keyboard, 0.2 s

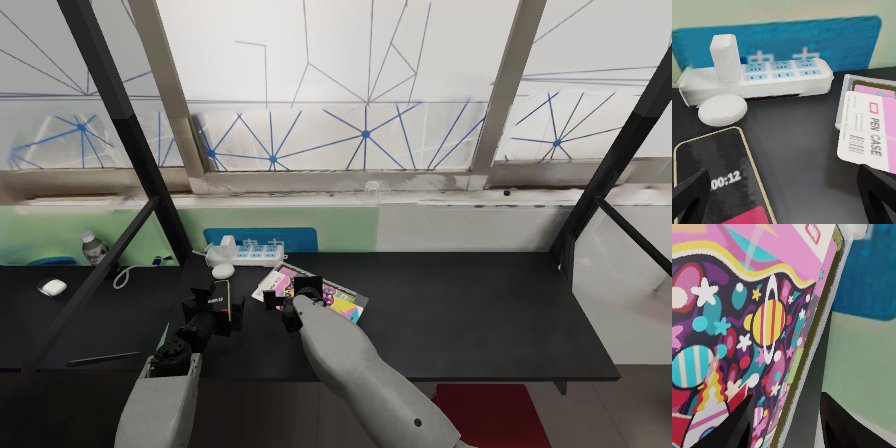R -68 674 538, -1 63 78, -2 -78 63, 41. L -278 666 507, 15 31 94, 99 0 -16, 90. Base. Camera 747, 0 64 76, 100 1 0

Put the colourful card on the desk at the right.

R> d2 r2 w1 x1 L> x1
